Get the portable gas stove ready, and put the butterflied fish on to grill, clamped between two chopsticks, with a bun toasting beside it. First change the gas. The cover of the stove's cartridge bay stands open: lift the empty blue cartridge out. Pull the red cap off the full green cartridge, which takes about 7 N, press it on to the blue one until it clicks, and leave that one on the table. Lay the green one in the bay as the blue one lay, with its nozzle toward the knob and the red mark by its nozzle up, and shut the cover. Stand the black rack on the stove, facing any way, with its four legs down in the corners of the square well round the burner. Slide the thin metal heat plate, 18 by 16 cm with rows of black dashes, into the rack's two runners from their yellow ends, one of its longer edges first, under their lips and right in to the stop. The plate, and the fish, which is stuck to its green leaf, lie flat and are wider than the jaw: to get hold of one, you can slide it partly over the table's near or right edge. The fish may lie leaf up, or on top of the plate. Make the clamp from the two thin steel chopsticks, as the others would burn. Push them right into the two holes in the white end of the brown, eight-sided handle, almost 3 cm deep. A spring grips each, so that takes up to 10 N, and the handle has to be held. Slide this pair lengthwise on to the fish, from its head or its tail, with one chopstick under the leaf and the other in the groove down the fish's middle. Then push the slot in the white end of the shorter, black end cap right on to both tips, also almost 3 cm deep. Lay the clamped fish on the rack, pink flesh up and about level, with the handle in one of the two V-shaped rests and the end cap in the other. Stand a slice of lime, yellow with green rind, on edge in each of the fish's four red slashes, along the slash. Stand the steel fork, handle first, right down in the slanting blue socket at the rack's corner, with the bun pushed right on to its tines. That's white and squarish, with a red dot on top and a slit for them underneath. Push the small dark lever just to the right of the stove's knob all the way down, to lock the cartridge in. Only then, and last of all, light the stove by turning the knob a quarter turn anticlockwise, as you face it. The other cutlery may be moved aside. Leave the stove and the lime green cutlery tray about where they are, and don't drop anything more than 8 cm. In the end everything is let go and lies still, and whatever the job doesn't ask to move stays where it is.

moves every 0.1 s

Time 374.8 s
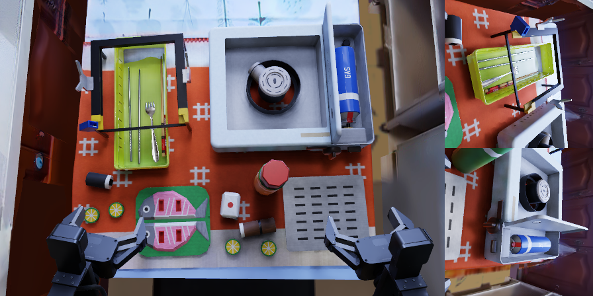C579 R559677257486560579599502515107e573613134 L447679256514561578599499483107e432613134

R503499514498501500460 L511497503500507500465
R507498529495502499460 L521494505500514500465
R507492531498502499460e518524528 L518493506501512500472e466501513
R506490533499502499478e522524532 L518493507501513500491e464502516
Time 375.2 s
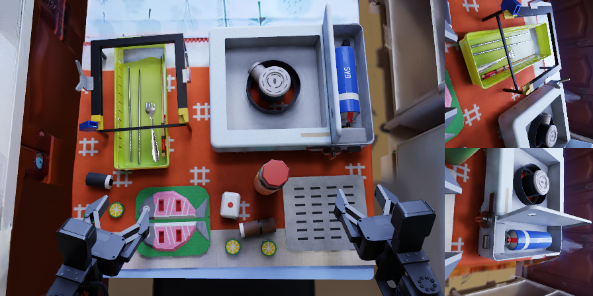C579 R561677265489565575599503512063e576621142 L454678257525562575595498469073e425613137

R507495534496501498491 L524492507501517500500
R506491531 L519492507502512500500
R506491533499501499500 L519493507501512500500
R506497534495502499500e508524546 L524493506501516499500
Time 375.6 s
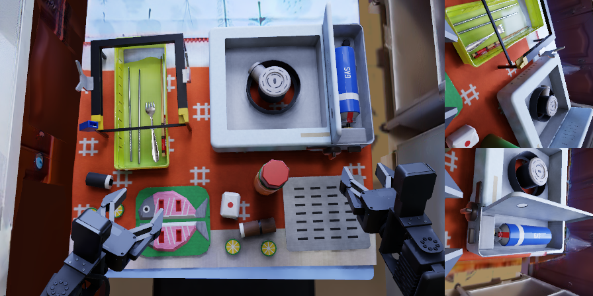C579 R562677276491570571599502511057e579630156 L462676259540561568587498451072e416616143

R506493532e509518540 L518492507502512500500
R507494533498501499500 L518493507501513500500
R505500534495502499500 L525492507500517500500
R503496529 L517492508502512500500
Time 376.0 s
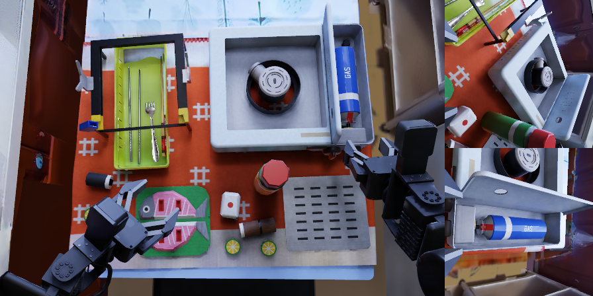C579 R565676288494574567600501508057e579637173 L470673261553560560576498435072e408619152

R500496530499502500500e502508537 L519492508502512500500
R500502532495502499500e502507546 L525493506500516500500
R502499526 L517493507501511500500
R500497528498501500500 L517493508502512500500
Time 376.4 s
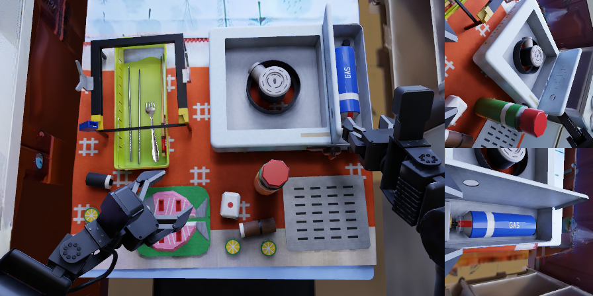C579 R565677298496577563600500506057e580640188 L478671262563560550563498422072e404622162

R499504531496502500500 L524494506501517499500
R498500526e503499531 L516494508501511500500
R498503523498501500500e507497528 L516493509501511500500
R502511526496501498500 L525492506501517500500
